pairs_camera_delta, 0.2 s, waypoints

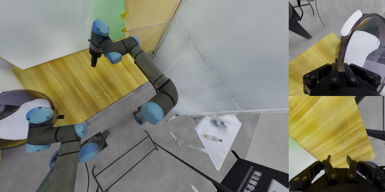R -397 -261 643, -60 24 76, 6 97 -25, 61. L -669 155 607, -64 22 74, -77 -18 -61, 14. Camera 1710, 29 -26 -92

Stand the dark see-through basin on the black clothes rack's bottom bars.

R: position x=+0 y=+0 z=+0 rotation rx=+0.0 ry=-0.1 rz=+0.0 grip=+1 | L: position x=-20 y=+34 z=-19 rotation rx=+4.5 ry=-4.2 rz=-12.6 grip=-14
